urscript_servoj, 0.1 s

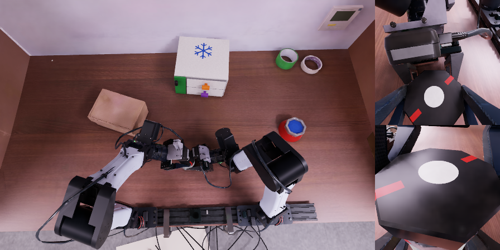R joints 27 112 27 40 -60 -41, 206 25 25, -10 93 -35, 99 10 -1, 58. L joints -20 86 37 -22 54 66, 205 36 88, -8 -83 -55, -100 9 1, 58. Camera 29 34 894, 36 -1 -93, -2 -100 0
servoj([0.4661, 1.9579, 0.4666, 0.6922, -1.0550, -0.7187]) # right
rq_move(97) # right
servoj([-0.3408, 1.4939, 0.6423, -0.3825, 0.9378, 1.1516]) # left
rq_move(98) # left

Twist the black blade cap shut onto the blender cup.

servoj([0.4528, 1.9681, 0.5620, 0.4680, -1.1251, -0.8966]) # right
rq_move(146) # right
servoj([-0.3187, 1.5702, 0.6990, -0.4982, 0.9123, 1.3222]) # left
rq_move(147) # left
